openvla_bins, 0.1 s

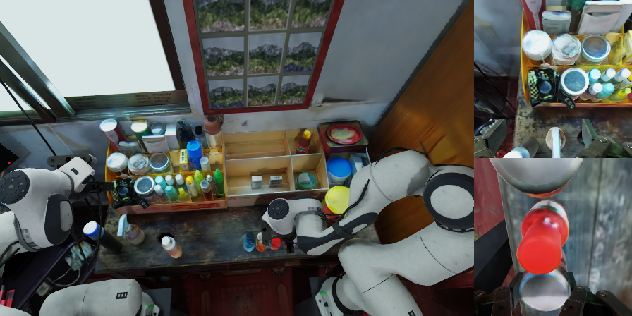R 222 346 1113, 26 52 81, -6 -83 55, 55. L -465 101 891, -1 12 99, 100 -7 2, 88. Camera 1179, -2 -55 -83

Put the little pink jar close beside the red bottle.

128 128 128 128 128 128 41 128 128 128 128 128 128 255
